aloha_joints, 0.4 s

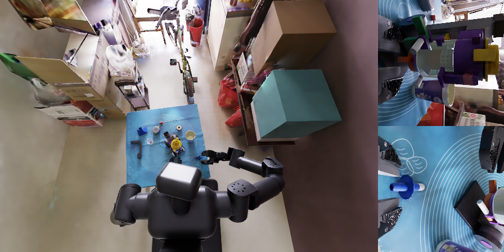R joints -42 -62 93 -102 -30 7 17, 282 -135 35, 10 63 -77, 99 -16 -1, 34. L joints 13 29 -61 -84 10 -31 52, 274 73 82, 96 -11 -24, -11 -99 -2, 23. Camera 74 -34 1341, 35 0 -94, -2 -100 -1
[0.226, 0.505, -1.064, -1.470, 0.167, -0.541, 0.915, 0.28, -0.734, -1.076, 1.631, -1.786, -0.518, 0.126, 0.302, 0.42]

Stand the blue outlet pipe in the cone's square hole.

[0.226, 0.505, -1.064, -1.470, 0.167, -0.541, 0.915, 0.28, -0.733, -1.073, 1.633, -1.779, -0.506, 0.120, 0.300, 0.00]
